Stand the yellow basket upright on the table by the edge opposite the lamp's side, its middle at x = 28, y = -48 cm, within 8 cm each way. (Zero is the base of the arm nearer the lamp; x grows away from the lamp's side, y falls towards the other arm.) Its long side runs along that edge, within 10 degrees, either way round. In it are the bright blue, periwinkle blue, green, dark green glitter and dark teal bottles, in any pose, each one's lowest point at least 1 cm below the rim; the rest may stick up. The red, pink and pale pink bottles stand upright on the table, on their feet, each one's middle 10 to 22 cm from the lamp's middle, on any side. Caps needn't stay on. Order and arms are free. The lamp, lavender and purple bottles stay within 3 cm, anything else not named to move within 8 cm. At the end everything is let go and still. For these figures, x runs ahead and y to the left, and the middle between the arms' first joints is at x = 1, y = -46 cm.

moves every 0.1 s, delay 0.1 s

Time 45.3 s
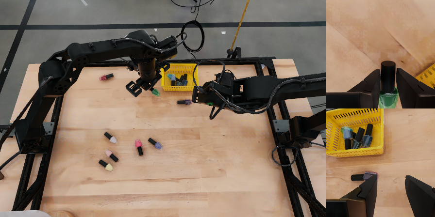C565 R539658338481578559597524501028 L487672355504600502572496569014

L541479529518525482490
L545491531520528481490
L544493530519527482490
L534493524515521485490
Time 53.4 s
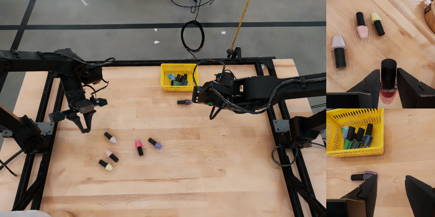C565 R539658338481578559597524501028 L431666303516566426423461449015

L491496434482515472490
L491497436483513472490
L490499439483511473490
L493504455487507480490
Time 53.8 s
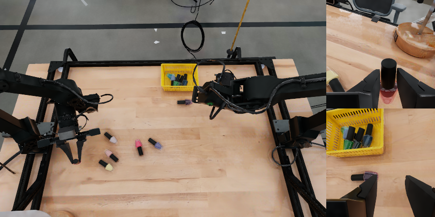C565 R539658338481578559597524501028 L428664276520539410405486473015

L496507470491504486490
L500504487496501494490
L499500495
hold
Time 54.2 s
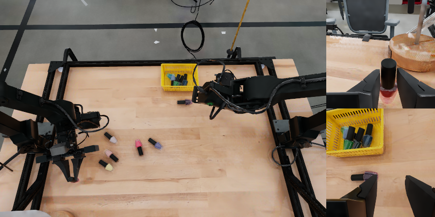C565 R539658338481578559597524501028 L427666265520526406402501479015

hold
hold
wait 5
L500511500
L500522500
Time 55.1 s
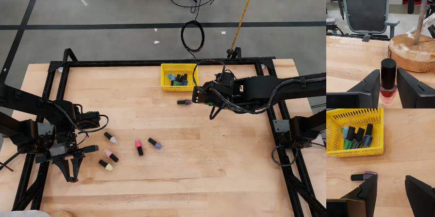C565 R539658338481578559597524501028 L426667265520526406402500479015

L500521500
L500513500
L499507500500500500519
L500505500500500499519
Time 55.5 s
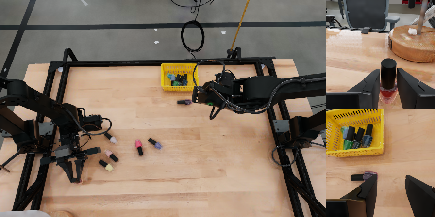C565 R539658338481578559597524501028 L427673265520526406402500479016

L500502500499500500516
hold
L501486509503499501500
L501473517505498503500
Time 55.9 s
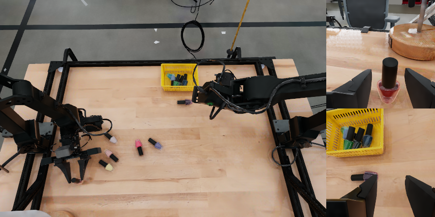C565 R539658338481578559597524501028 L427673266521526406402501479032

L509473521516494509500
L516480521525491515500
L524491520532487519500
L526498517535487518500
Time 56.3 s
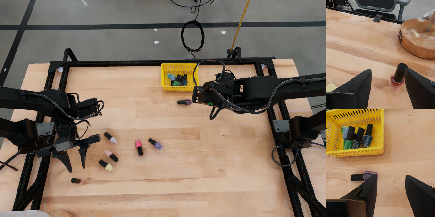C565 R539658338481578559597524501028 L431665274523552418405492469032

L526502514536486520500
L527503514535486519500
L527503515535486519505
L525503515535486519505
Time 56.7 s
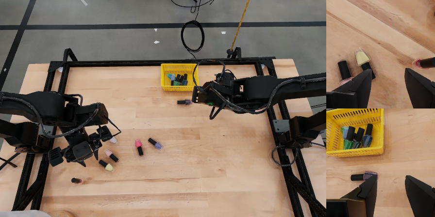C565 R539658338481578559597524501028 L441665280513589456416486447033

L524503514536486520500
L524504515535486520500
L519509513529489516500
L512514512523492513500
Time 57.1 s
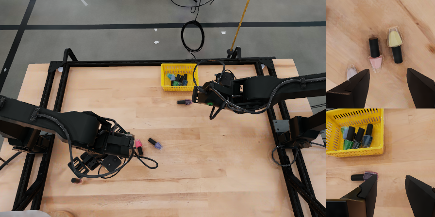C565 R539658338481578559597524501028 L450667286489599503431495428037

L507509507512496506500
L502502503504499502500
hold
hold
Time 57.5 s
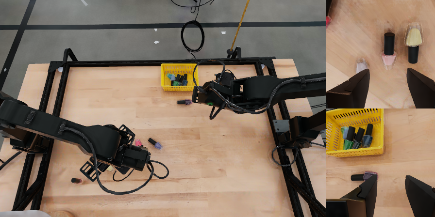C565 R539658338481578559597524501028 L453670288481597517435500424037

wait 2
L497515502500499500500
L494529504500498500500
L494531504
L495526503499499500500
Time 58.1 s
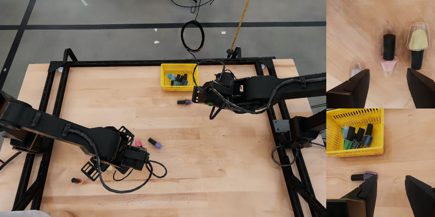C565 R539658338481578559597524501028 L451677289480597516436500423037

L496518502
L498513502
L498508501500499500462
L499505502500499500462
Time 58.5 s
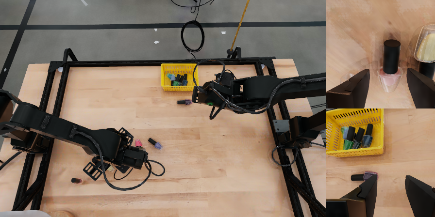C565 R539658338481578559597524501028 L449683290480597516437499422031

L500502501500500500474
L499502500500500501474
L499501500500500500474
L498502500
L499487499
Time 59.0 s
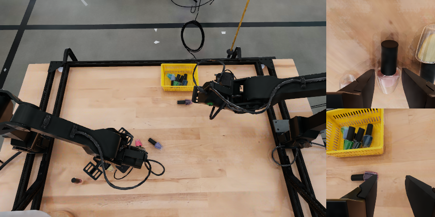C565 R539658338481578559597524501028 L449683291480597515437499422026

L499473497499500499490
L506466479487499490490
L509467462477499482490
L513478450470501478490
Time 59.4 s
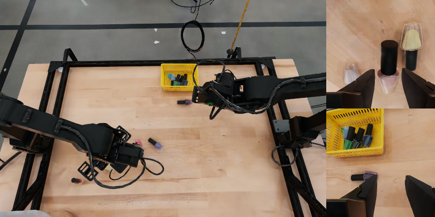C565 R539658338481578559597524501028 L451674286488599505437497422026

L513488448469504477490
L513495447468507478490
L513496448469508478490
L512497448469511479490
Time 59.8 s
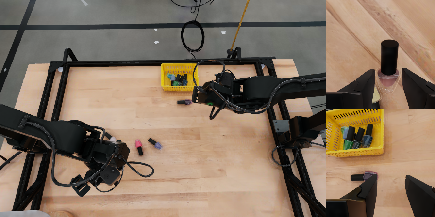C565 R539658338481578559597524501028 L457669265519591464430486429026

L511497449470514479490
L510497449471517479490
L510497450472518479490
L509499452474519480490
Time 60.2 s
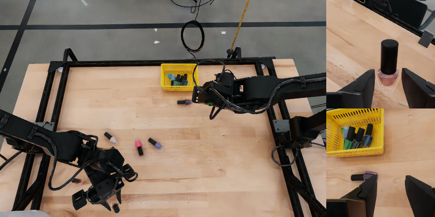C565 R539658338481578559597524501028 L462669245531561427414485451026

L507501452476521480490
L506506465483517484490
L504509477489512489490
L502507489495505495490
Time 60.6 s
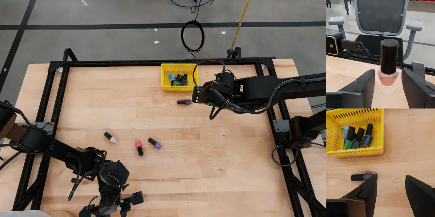C565 R539658338481578559597524501028 L466670228522529407403498476026

L501502496
hold
hold
hold
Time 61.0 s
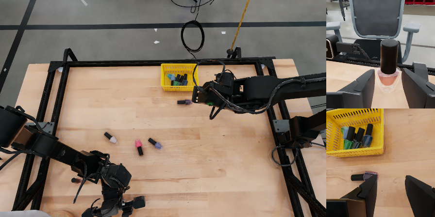C565 R539658338481578559597524501028 L466671226520526406402500479026

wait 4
L500511501
L500522500
L500520500
L500513500
L499507500500500500518
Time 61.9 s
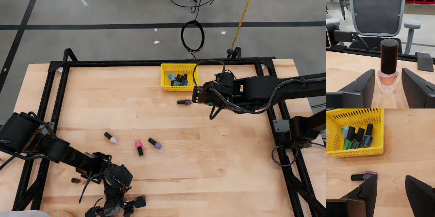C565 R539658338481578559597524501028 L466678226520526406402500479026

L499504499500500500518
L500501500500500500516
hold
L500488508501499500500
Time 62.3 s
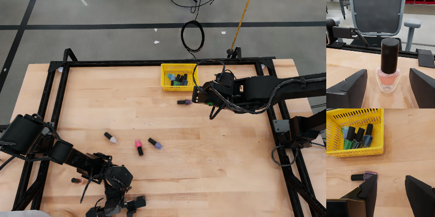C565 R539658338481578559597524501028 L466679226520526406402500479042

L499476516
L503474530510492502500
L506476541517486505500
L509486547526483507500
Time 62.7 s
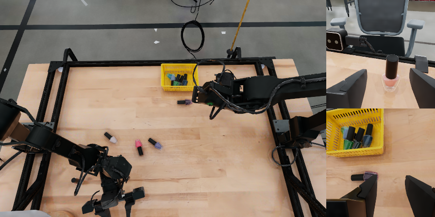C565 R539658338481578559597524501028 L467671235526534410404500472043

L512492547529484508500
L512496545533488509496
L513499546536489510500
L511500546537493511495
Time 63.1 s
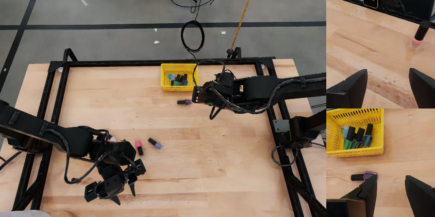C565 R539658338481578559597524501028 L471668254534571439411503454041

L511499546536496512500
L510500546536501515500
L509500544535504517500
L509500544534507518500
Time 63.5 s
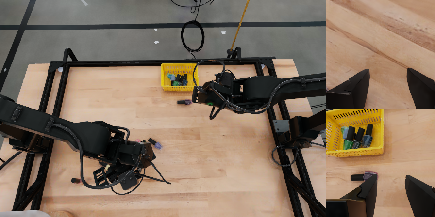C565 R539658338481578559597524501028 L475667272519597483411509455037

L510501544532508519500
L508506535524507516500
L505510526517506512500
L501508512508503506500
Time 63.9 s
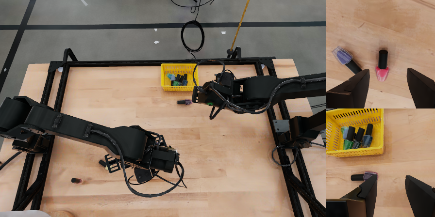C565 R539658338481578559597524501028 L478668287496598518406502467037

L500502504
hold
hold
hold
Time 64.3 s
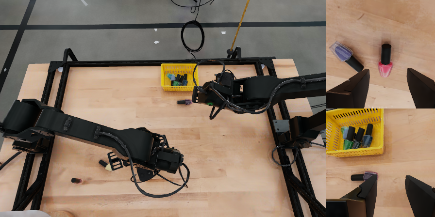C565 R539658338481578559597524501028 L478670290491597525405500469037

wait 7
L500514502499501500500
L499529505499502500500
L499532507
L499527506
L499519504
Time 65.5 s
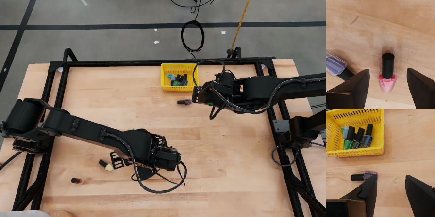C565 R539658338481578559597524501028 L478679292492597524404499471037

L501513503
L500507503500500499462
L500505502500501500462
L501502500500500500476
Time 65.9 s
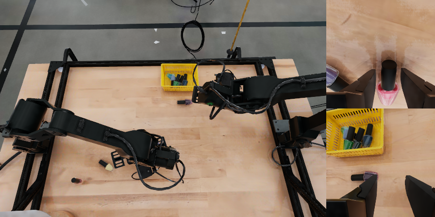C565 R539658338481578559597524501028 L477684293492597523404499471019

L500501500501500501485
L500501500500500500485
L501500500500500499485
L499487499499499499490
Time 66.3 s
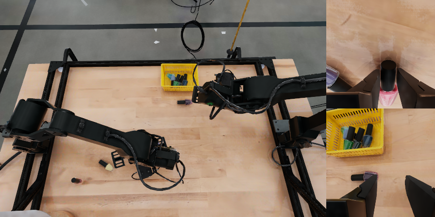C565 R539658338481578559597524501028 L477684293492597524404500471015

L498472498
L495463482489495489490
L489464468480490480490
L489475458472488476490
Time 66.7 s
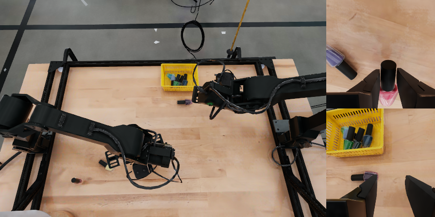C565 R539658338481578559597524501028 L475673289501599515406506466015

L487486456470490478490
L486492455468493480490
L485493453466495481490
L484493453465499483490
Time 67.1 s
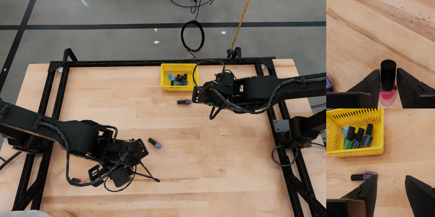C565 R539658338481578559597524501028 L470668271532592477416517449015

L483492453464502485490
L482493453464506487490
L482493453465509488490
L483494456469512490490
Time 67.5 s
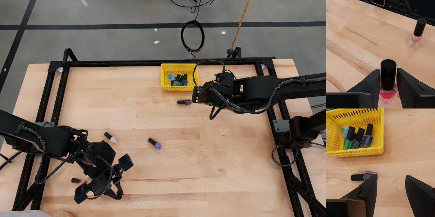C565 R539658338481578559597524501028 L465666254547566442418510444015

L483496460473513492490
L487503470480511495490
L490507477485510496490
L496506489493505498490
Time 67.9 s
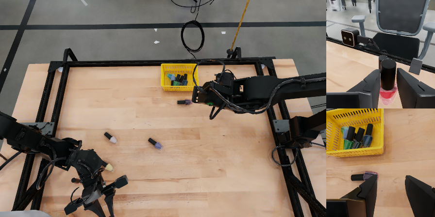C565 R539658338481578559597524501028 L459665237541530414410500457015

L498502497
hold
hold
hold
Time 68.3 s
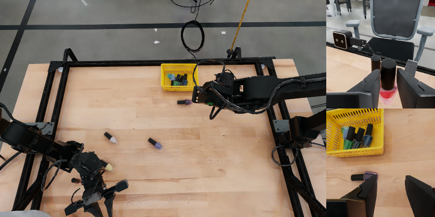C565 R539658338481578559597524501028 L458666235539527412408500460015

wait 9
L500509500
L500518500
L500517500
L499514500
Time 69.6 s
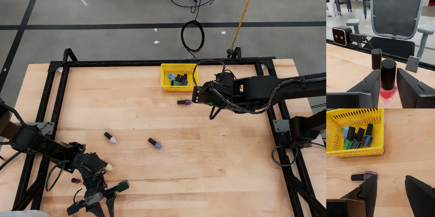C565 R539658338480578559597524501028 L459670235539526412408500460015

L499511500
L499508500
L500505501500500500519
L500504500500500500519
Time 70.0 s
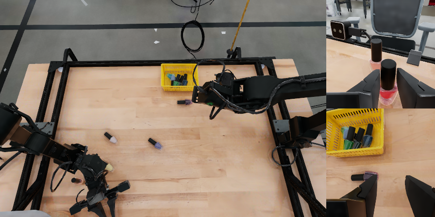C565 R539658338480578559597524501028 L459674235539526412408500460016

L500504501500499501516
hold
L497490506
L495480511
